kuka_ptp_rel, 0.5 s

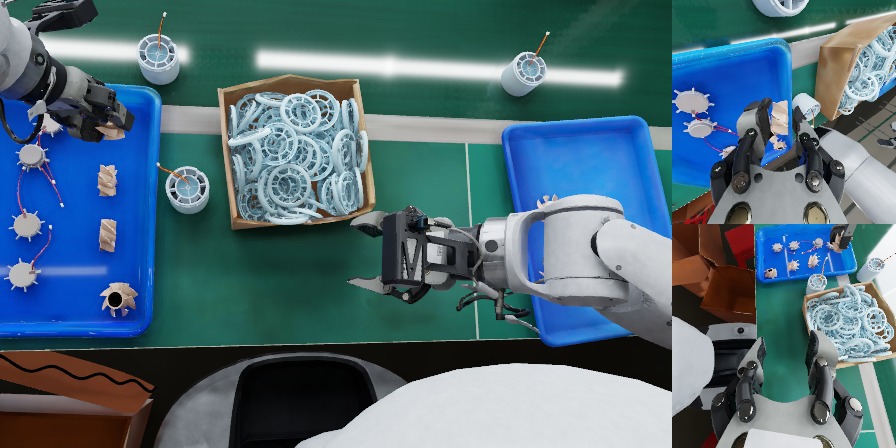R joints -61 -40 31 -122 -50 -23 34, 251 25 179, 7 82 -57, 100 -9 0, 56. L joints 37 -46 -34 -54 -5 -11 -73, 438 311 83, -4 -49 -87, -8 -87 49, 27. Camera 152 181 863, 19 -19 -96, -3 -98 19

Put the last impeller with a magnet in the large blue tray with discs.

R: PTP_REL {A1 -1.47, A2 1.40, A3 2.40, A4 -1.06, A5 0.79, A6 -1.18, A7 0.28}
R: GRIP(57.3)
L: PTP_REL {A1 -1.40, A2 -5.55, A3 1.47, A4 11.00, A5 2.07, A6 -5.14, A7 1.51}
L: GRIP(0.5)
